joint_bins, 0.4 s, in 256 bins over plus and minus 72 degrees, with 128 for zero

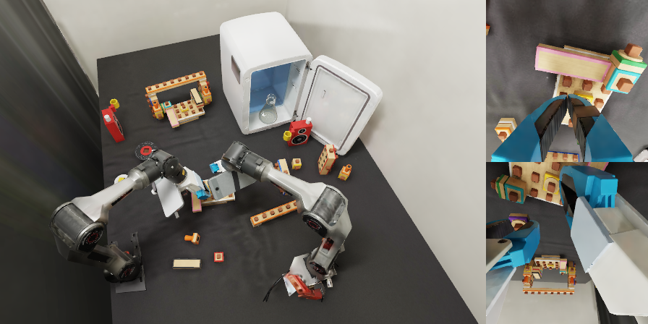R joints 34 98 -86 -12 59 -12, 338 10 120, 38 21 -90, -43 90 3, 29. L joints 36 88 -62 -10 57 -8, 246 61 76, 9 -25 -97, 94 35 0, 0. Camera -191 -45 1030, 51 -3 -86, -3 -100 1

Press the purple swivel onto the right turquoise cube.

140 129 141 110 125 168 0 128 128 128 128 128 128 0
